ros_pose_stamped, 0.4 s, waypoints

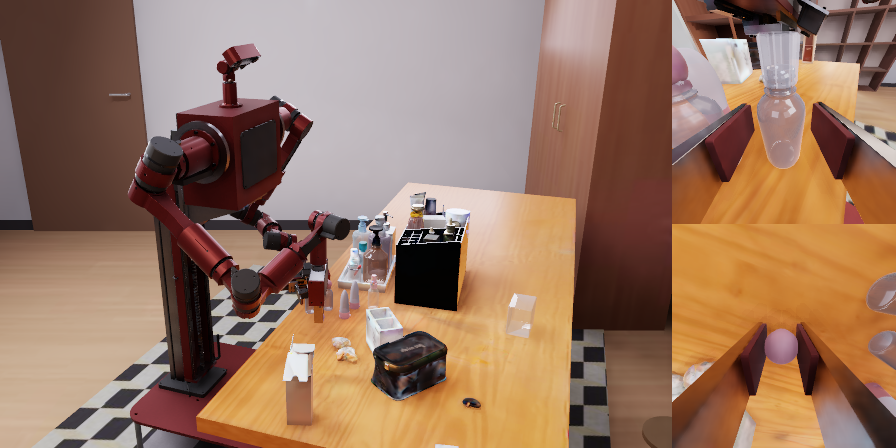R 350 -187 38, 0 0 -100, -30 96 0, 23. L 289 -104 45, 55 -80 -25, -83 -56 0, 47. Camera 944 -1679 903, -32 88 -34, 94 34 0
right_pose: {position: {x: 0.3500, y: -0.1868, z: 0.0381}, orientation: {x: -0.149, y: 0.989, z: -0.001, w: 0.000}}
right_gripper: {position: 0.0230}
left_pose: {position: {x: 0.2886, y: -0.1043, z: 0.0445}, orientation: {x: 0.698, y: -0.371, z: 0.543, w: 0.285}}
left_gripper: {position: 0.0469}

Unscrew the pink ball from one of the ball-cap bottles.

right_pose: {position: {x: 0.3491, y: -0.1887, z: 0.0149}, orientation: {x: -0.145, y: 0.989, z: -0.003, w: -0.003}}
right_gripper: {position: 0.0000}
left_pose: {position: {x: 0.2733, y: -0.0651, z: 0.0528}, orientation: {x: 0.698, y: -0.372, z: 0.541, w: 0.285}}
left_gripper: {position: 0.0460}
